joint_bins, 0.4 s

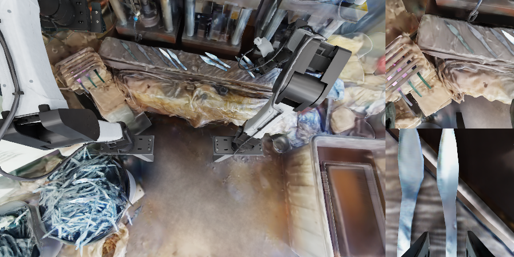R joints -24 100 66 -45 -17 -59, 341 -327 579, 30 19 -94, 59 -81 3, 32. L joints 13 76 99 -83 5 11, 273 278 831, 50 2 -87, 1 -100 -1, 98. Camera -136 -4 1216, 29 -5 -96, 0 -100 5

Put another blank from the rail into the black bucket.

128 128 128 128 127 128 0 128 128 128 128 128 128 255
